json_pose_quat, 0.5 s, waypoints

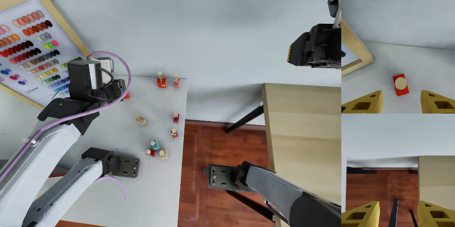R 281 -274 311, 48 1 -88, 1 -100 -1, 34. L 276 232 129, 69 9 -72, 12 -99 -1, 33. Camera 29 -21 606, 31 9 -95, 10 -99 -6
{"right": {"position": [0.281, -0.274, 0.311], "rotation": [0.006, -0.969, -0.006, -0.248], "gripper": 0.034}, "left": {"position": [0.276, 0.232, 0.129], "rotation": [0.027, -0.925, -0.056, -0.375], "gripper": 0.033}}

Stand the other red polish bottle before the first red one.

{"left": {"position": [0.287, 0.235, 0.102], "rotation": [0.025, -0.925, -0.062, -0.375], "gripper": 0.034}}
